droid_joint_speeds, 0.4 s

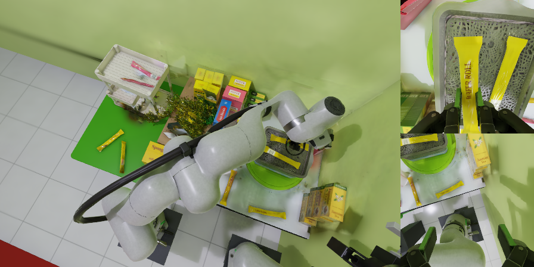R joints -14 -75 -10 -138 -9 79 -4, 149 -369 506, 25 -7 -97, -26 -96 0, 91. L joints -35 38 -12 -73 8 110 42, 534 -252 221, 0 0 -100, -100 -5 0, 23. Camera 107 26 1134, 33 12 -93, 34 -94 0

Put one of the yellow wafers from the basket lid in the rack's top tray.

[0.00, 0.00, 0.00, 0.00, 0.00, 0.00, 0.00, 0.00, 0.06, -0.11, 0.00, -0.16, -0.02, 0.06, 0.05, 0.74]
